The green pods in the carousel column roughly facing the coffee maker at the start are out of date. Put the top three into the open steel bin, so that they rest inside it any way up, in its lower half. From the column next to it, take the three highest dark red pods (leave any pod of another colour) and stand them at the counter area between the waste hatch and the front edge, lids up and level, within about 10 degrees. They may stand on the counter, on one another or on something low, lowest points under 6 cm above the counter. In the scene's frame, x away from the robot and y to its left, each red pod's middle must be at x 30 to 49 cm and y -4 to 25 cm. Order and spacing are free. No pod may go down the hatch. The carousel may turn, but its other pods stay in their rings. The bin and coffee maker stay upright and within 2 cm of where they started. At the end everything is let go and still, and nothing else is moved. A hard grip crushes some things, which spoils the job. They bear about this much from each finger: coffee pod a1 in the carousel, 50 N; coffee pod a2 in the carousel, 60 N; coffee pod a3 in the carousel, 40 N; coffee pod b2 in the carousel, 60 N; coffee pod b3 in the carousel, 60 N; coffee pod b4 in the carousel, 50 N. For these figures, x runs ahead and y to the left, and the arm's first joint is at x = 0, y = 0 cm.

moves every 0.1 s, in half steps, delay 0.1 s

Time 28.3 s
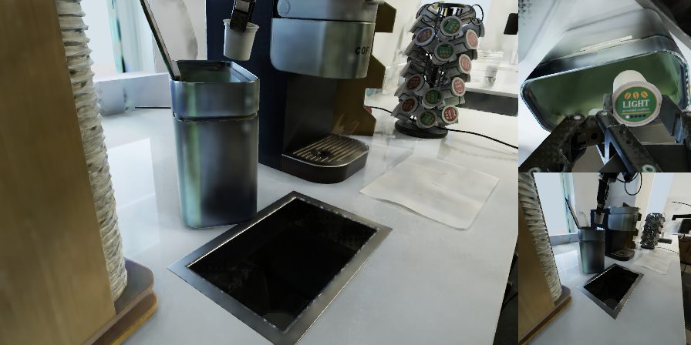C525 R489508378478597511495510401049e611444314

R446596526491490485490
R464600520492492488490
R474598513490494490490
R481594508492496491490
R482590503492496494490
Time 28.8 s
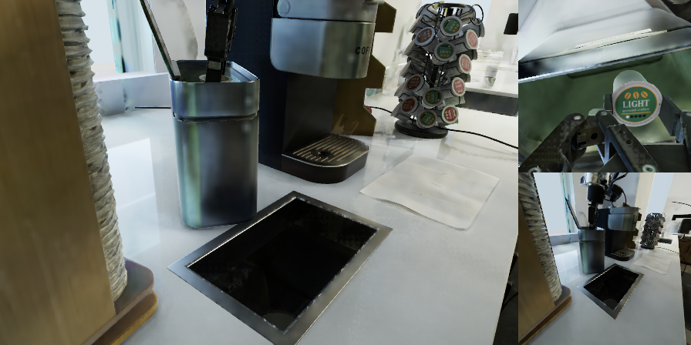C525 R483527381486599505499505400049e598453320

R483590502495496496490
R480590502496496499490
R478592503
R479584501496496502490
R482574501
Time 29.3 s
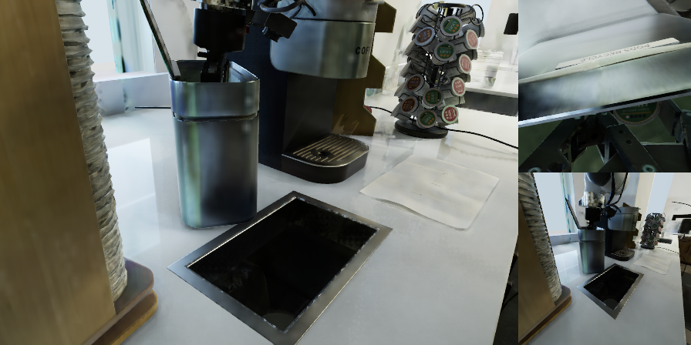C525 R481547381491600501499501400049e591460322

R484552500
R487530500
R490510500
R490498500
R491492498
